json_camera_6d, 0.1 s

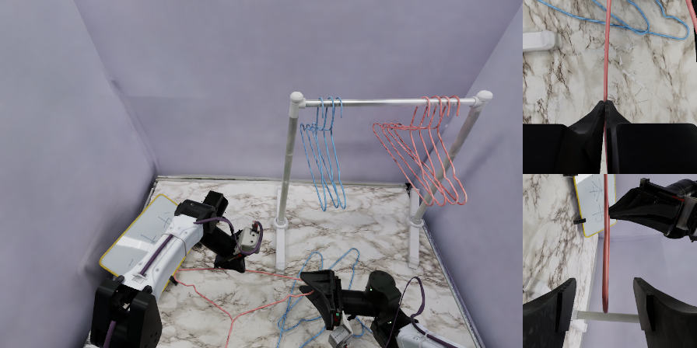R 115 297 716, -99 -2 14, -7 -77 -63, 63. L -52 263 752, 71 61 35, -16 62 -77, 3. Camera 896, 1 -69 -72
{"right": {"position": [0.115, 0.297, 0.716], "rotation": [-0.120, 0.637, -0.762, -0.074, -0.771, -0.633], "gripper": 0.063}, "left": {"position": [-0.052, 0.263, 0.752], "rotation": [0.690, -0.485, -0.538, -0.160, 0.622, -0.766], "gripper": 0.003}}

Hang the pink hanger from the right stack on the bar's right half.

{"right": {"position": [0.115, 0.297, 0.716], "rotation": [-0.120, 0.637, -0.762, -0.074, -0.771, -0.633], "gripper": 0.023}, "left": {"position": [-0.052, 0.263, 0.752], "rotation": [0.690, -0.484, -0.538, -0.160, 0.623, -0.766], "gripper": 0.000}}
